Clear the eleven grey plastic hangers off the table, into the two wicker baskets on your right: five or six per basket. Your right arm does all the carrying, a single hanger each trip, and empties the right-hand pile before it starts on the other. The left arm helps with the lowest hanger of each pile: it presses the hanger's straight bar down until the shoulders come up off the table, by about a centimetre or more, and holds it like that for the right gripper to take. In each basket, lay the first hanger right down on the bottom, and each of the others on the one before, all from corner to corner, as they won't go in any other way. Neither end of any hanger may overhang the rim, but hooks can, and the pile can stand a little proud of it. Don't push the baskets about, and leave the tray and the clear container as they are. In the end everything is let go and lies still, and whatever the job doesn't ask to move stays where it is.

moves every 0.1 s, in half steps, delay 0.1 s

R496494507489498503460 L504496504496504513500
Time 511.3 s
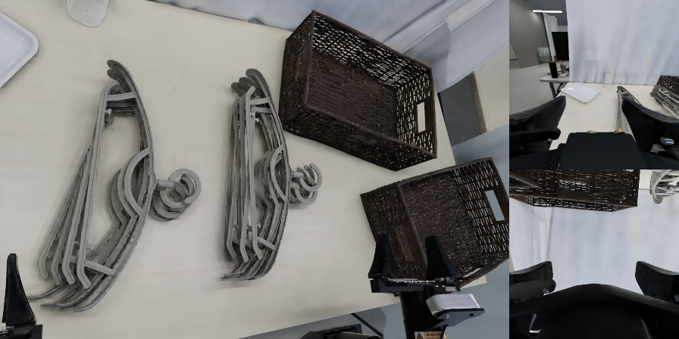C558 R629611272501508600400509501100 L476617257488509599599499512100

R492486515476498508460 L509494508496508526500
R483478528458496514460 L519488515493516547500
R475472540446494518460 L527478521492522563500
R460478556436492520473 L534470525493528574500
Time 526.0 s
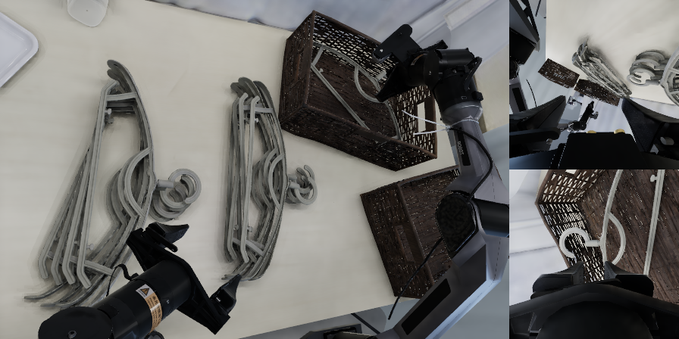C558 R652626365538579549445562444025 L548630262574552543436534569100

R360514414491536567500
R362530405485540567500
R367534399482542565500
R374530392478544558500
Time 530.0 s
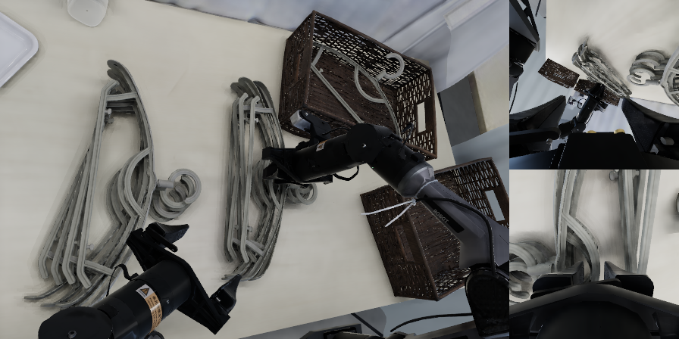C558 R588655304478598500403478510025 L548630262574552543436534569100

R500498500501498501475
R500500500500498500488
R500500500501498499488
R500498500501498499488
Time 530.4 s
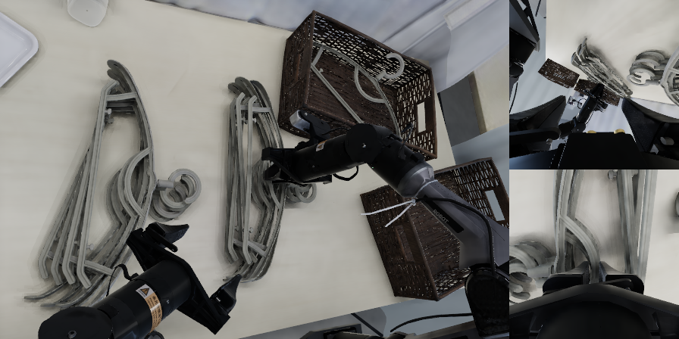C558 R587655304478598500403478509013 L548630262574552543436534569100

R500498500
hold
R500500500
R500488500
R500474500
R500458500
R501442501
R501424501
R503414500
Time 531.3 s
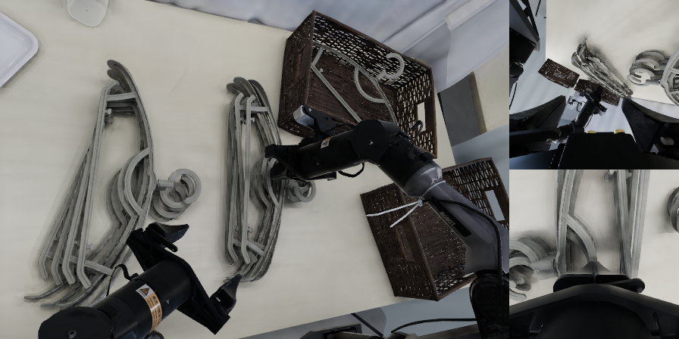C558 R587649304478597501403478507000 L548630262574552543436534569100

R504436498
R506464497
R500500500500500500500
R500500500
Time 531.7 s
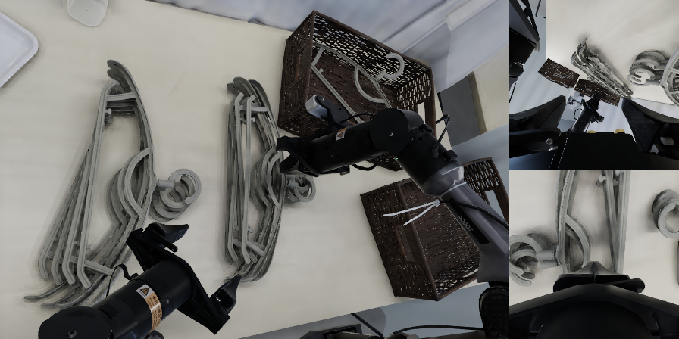C558 R586641304478597500403478506000 L548630262574552543436534569100

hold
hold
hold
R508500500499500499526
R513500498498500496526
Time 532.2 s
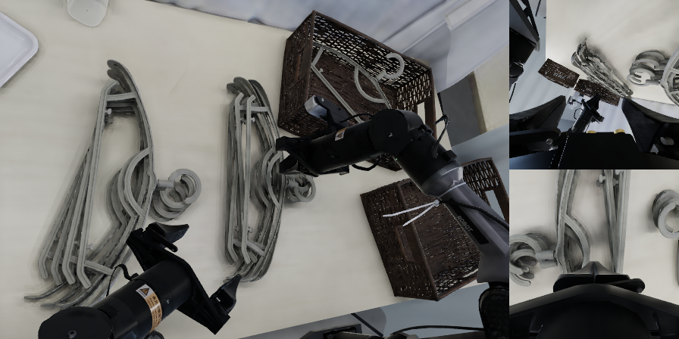C558 R586641304478597500403478506004 L548630262574552543436534569100

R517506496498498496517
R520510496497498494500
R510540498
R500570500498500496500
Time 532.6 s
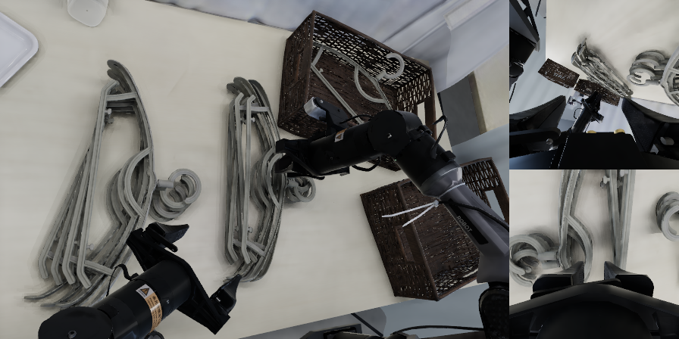C558 R587642303479598500402479504025 L548630262574552543436534569100

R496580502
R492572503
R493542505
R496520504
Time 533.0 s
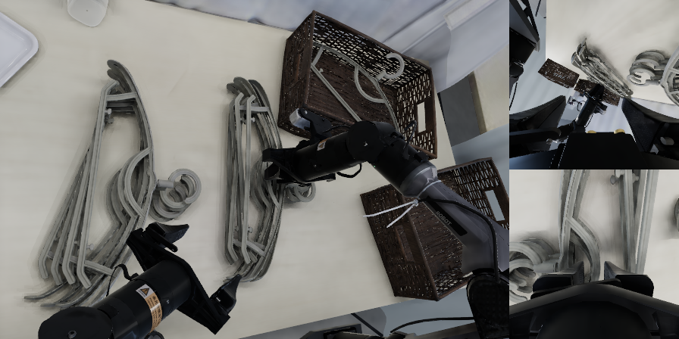C558 R587653303481598499402481505025 L548630262574552543436534569100

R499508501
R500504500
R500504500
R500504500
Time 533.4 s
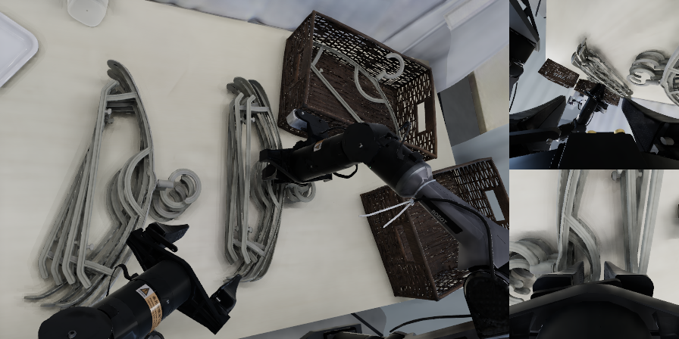C558 R587654304481598500402481504025 L548630262574552543436534569100

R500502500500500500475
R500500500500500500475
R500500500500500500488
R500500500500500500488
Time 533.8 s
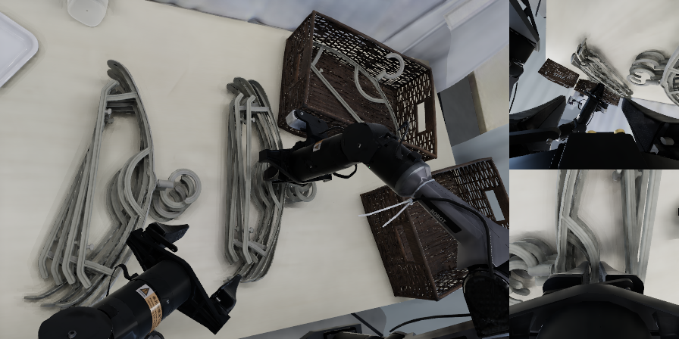C558 R587655304481598500402481504013 L548630262574552543436534569100

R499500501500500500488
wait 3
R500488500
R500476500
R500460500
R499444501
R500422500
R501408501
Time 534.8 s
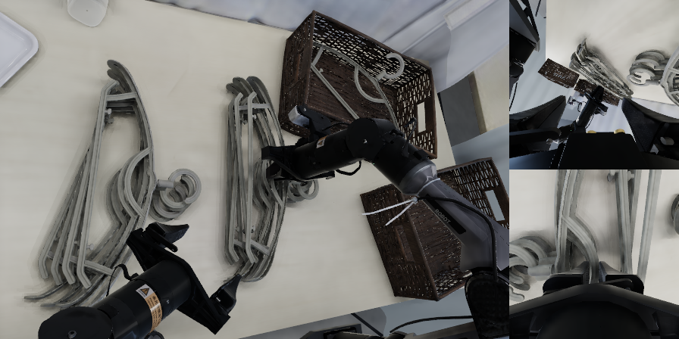C558 R586650304480598499402481504013 L548630262574552543436534569100

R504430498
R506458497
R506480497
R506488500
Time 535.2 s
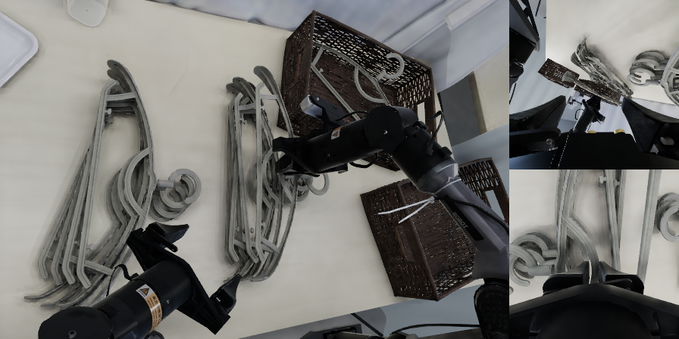C558 R586641304480598499402480504013 L548630262574552543436534569100

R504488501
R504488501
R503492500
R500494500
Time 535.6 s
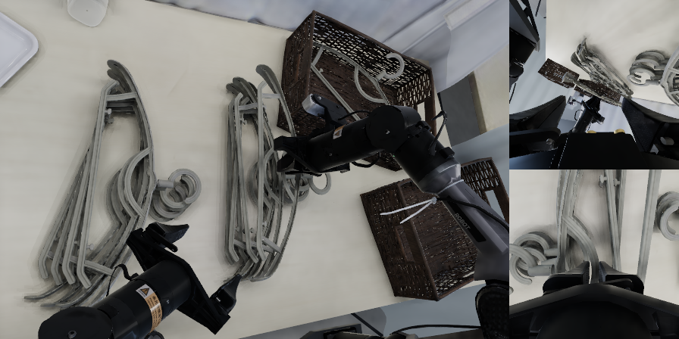C558 R586640304481598499402481504013 L548630262574552543436534569100

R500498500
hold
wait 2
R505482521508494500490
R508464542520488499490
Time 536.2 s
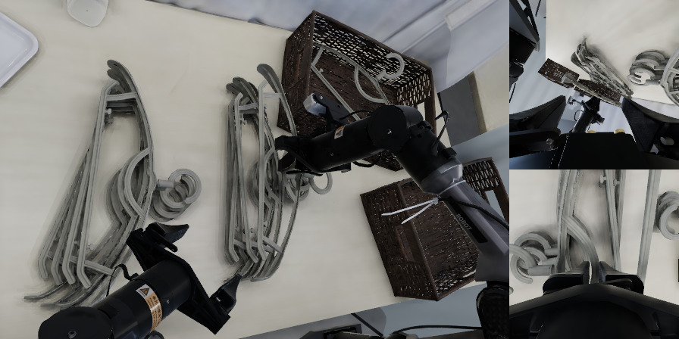C558 R586640304481598500402481504013 L548630262574552543436534569100

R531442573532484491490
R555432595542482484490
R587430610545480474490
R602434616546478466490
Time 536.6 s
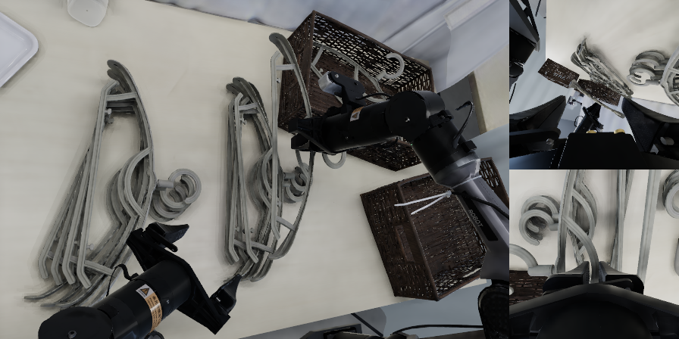C558 R591631316485598515401486493013 L548630262574552543436534569100

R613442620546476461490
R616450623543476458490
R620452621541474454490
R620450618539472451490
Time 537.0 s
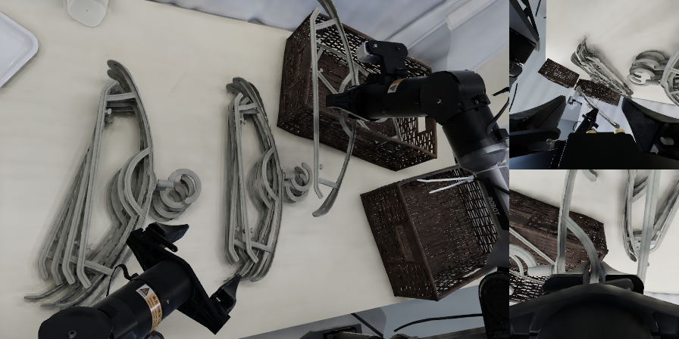C558 R608620334501592538403509480013 L548630262574552543436534569100

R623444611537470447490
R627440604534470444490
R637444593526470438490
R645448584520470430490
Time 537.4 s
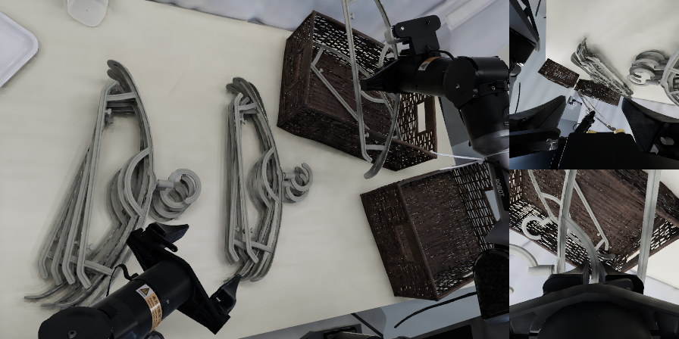C558 R628611352518581556414540470013 L548630262574552543436534569100

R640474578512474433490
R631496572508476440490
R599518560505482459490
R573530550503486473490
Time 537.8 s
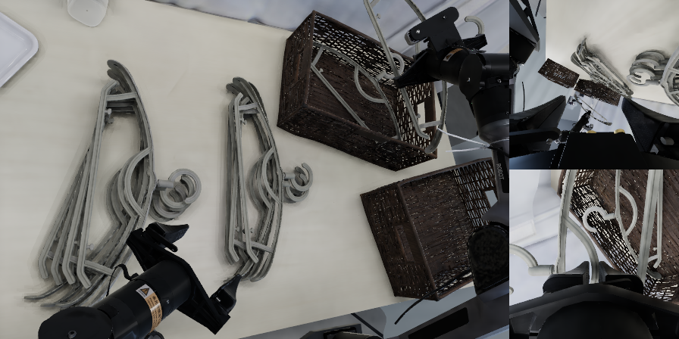C558 R650607363534568565437568462013 L548630262574552543436534569100

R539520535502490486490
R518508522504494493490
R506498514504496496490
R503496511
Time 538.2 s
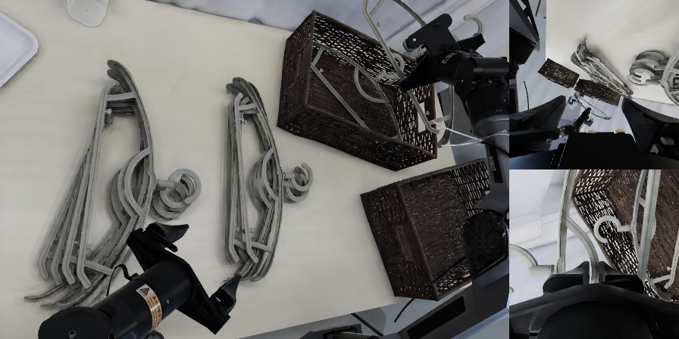C558 R657611367537566566444572459013 L548630262574552543436534569100

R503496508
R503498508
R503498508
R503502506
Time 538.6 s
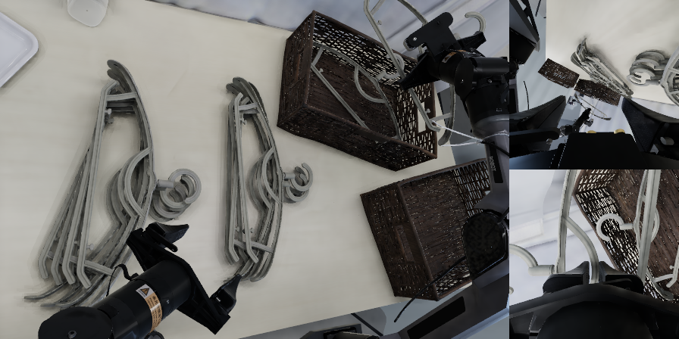C558 R657610368536565567445573460013 L548630262574552543436534569100

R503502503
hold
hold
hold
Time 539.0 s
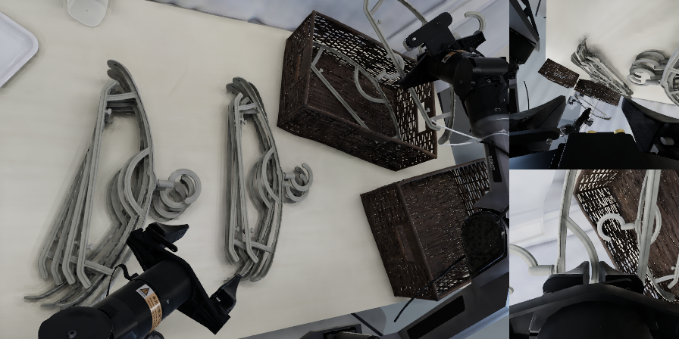C558 R657610368536564567446573460013 L548630262574552543436534569100

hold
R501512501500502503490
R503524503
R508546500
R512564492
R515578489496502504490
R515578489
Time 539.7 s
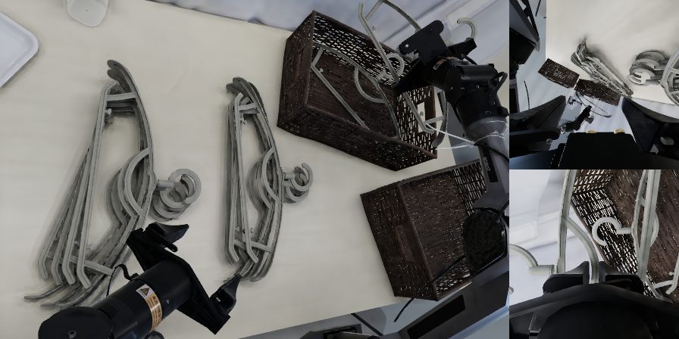C558 R658617368536564567445573459013 L548630262574552543436534569100

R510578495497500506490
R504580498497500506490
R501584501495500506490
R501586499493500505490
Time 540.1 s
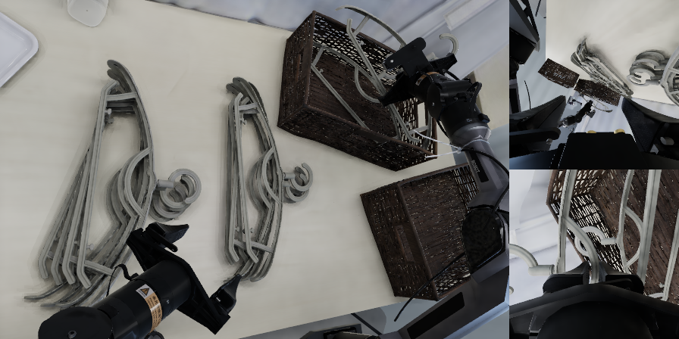C558 R660629368534566567444572458013 L548630262574552543436534569100

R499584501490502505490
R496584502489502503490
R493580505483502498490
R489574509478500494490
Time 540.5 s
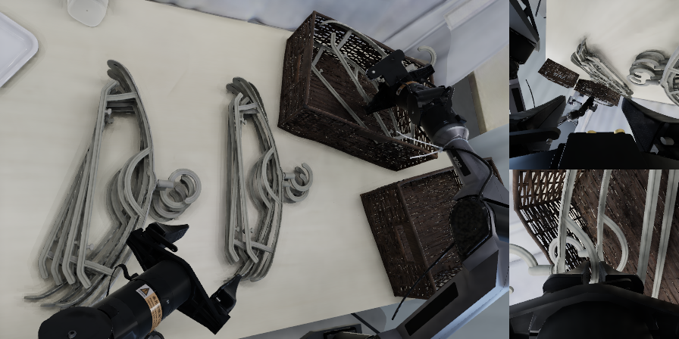C558 R660642368533569564444569454013 L548630262574552543436534569100

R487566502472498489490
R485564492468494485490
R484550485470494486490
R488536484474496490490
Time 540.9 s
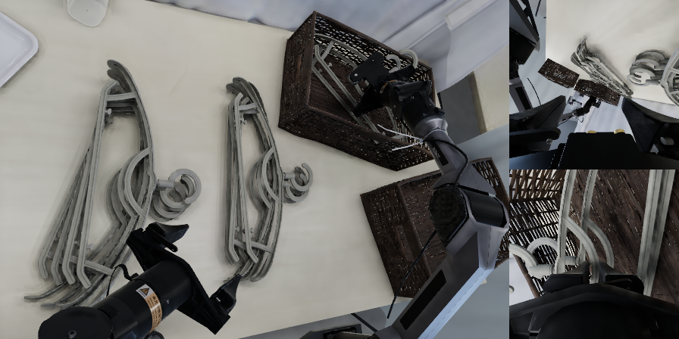C558 R659651370537574557448567446013 L548630262574552543436534569100

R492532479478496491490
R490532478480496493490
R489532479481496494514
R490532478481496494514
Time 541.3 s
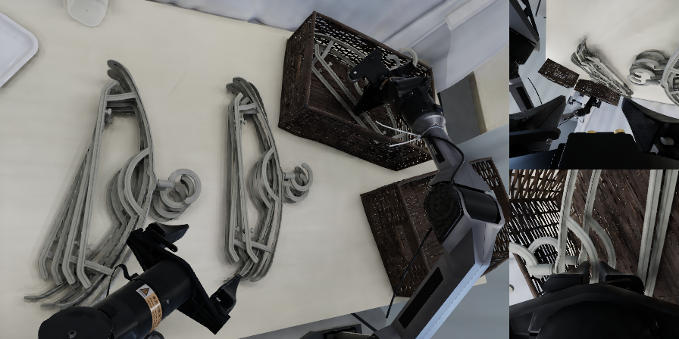C558 R659651371538574555449566445013 L548630262574552543436534569100

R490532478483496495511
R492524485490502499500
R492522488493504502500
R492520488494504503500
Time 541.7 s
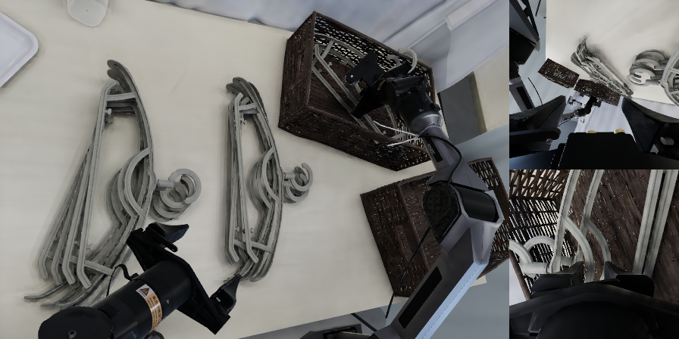C558 R658652370540576552454565440026 L548630262574552543436534569100

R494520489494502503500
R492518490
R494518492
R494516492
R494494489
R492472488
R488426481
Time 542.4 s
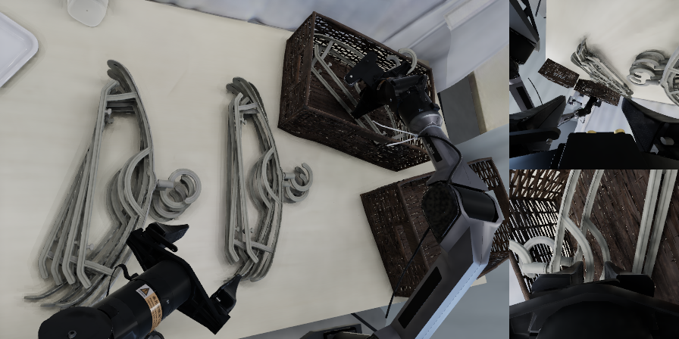C558 R658652369540576551454565439026 L548630262574552543436534569100

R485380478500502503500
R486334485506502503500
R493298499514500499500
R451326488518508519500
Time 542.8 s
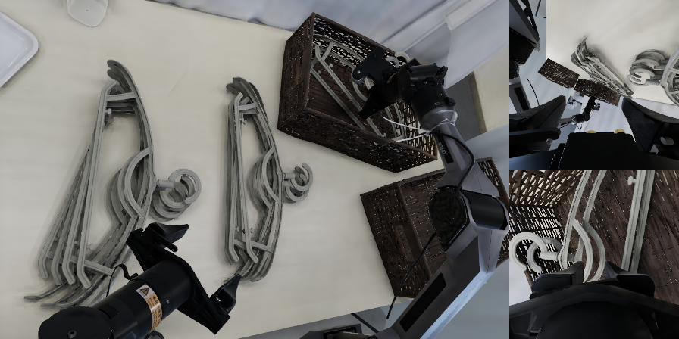C558 R655641363540581543451558435026 L548630262574552543436534569100

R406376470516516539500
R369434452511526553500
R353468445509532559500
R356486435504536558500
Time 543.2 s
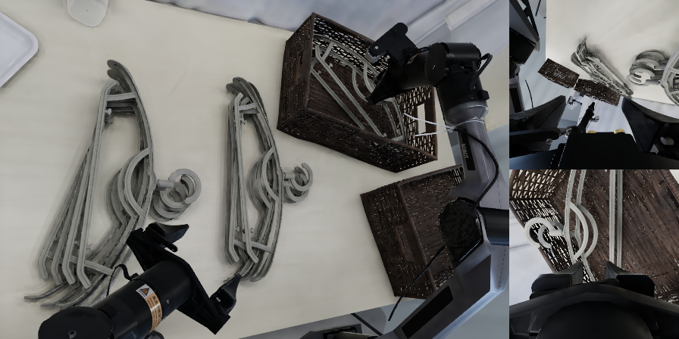C558 R639626357528587540436548441026 L548630262574552543436534569100

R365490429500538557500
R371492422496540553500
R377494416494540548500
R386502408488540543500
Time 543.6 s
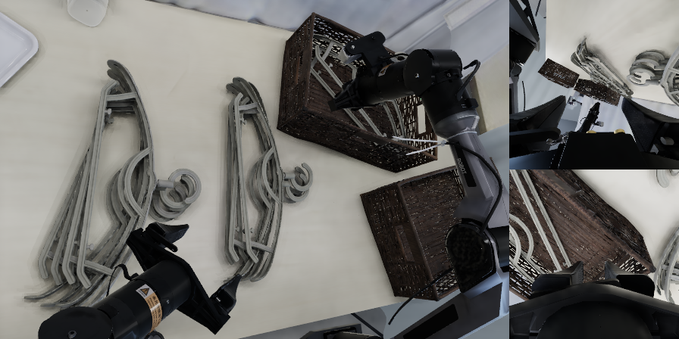C558 R615631341510595528414522454026 L548630262574552543436534569100

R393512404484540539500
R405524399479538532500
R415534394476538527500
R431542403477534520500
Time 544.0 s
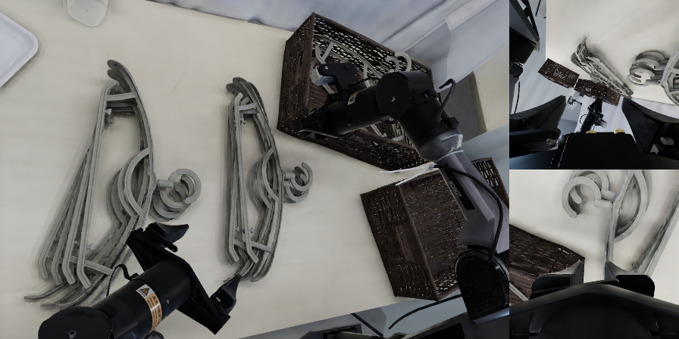C558 R597638321498599510404501471026 L548630262574552543436534569100

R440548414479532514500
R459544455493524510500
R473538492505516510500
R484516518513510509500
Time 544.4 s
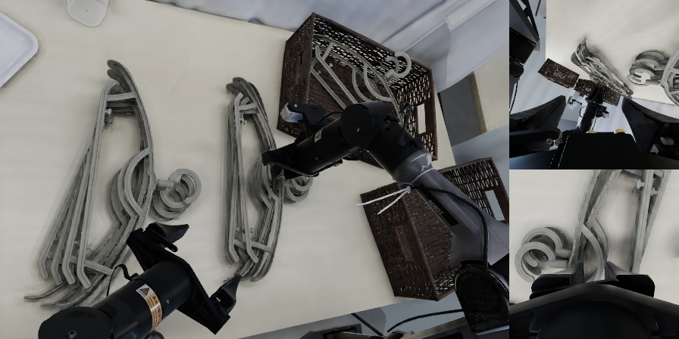C558 R589650303495600493401494485026 L548630262574552543436534569100

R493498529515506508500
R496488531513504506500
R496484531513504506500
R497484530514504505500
